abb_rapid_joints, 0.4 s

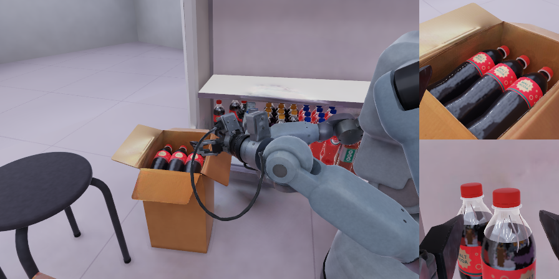R joints -36 90 -7 59 12 10 79, 649 -241 239, 67 -74 5, -74 -67 0, 58. L joints 100 -63 -74 -134 -38 35 25, 422 340 396, 93 -24 -28, -25 -97 -1, 101. Camera 7 821 769, 55 -66 -51, -77 -64 0
T_ROB_R: MoveAbsJ [-36.0,90.1,-7.0,59.0,11.7,10.3,79.3], vmax, fine, tool0;
T_ROB_R: g_MoveTo 57.5;
T_ROB_L: MoveAbsJ [99.7,-62.6,-73.5,-134.0,-38.4,35.0,24.9], vmax, fine, tool0;
T_ROB_L: g_MoveTo 101.4;

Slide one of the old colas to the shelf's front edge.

T_ROB_R: MoveAbsJ [-36.0,85.9,-0.5,57.3,10.6,13.8,67.0], vmax, fine, tool0;
T_ROB_R: g_MoveTo 56.5;
